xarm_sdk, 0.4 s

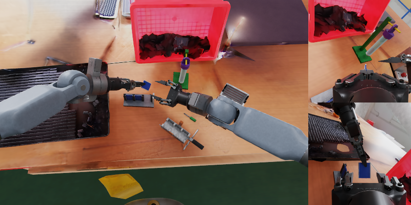R 578 -30 143, 55 74 -39, 82 -41 39, 55. L 605 15 139, 31 -76 -57, -56 -63 53, 3. Camera 155 0 901, 43 -3 -90, -5 -100 1
right.set_servo_cartesian([578.3, -29.8, 142.9, 134.7, -56.3, 103.9])
right.set_gripper_position(457)
left.set_servo_cartesian([604.8, 14.5, 139.2, 137.3, -38.6, -11.8])
left.set_gripper_position(22)

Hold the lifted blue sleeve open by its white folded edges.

right.set_servo_cartesian([592.4, -15.1, 132.1, 135.0, -57.0, 104.0])
right.set_gripper_position(411)
left.set_servo_cartesian([604.6, 14.7, 139.4, 137.1, -38.6, -11.7])
left.set_gripper_position(0)
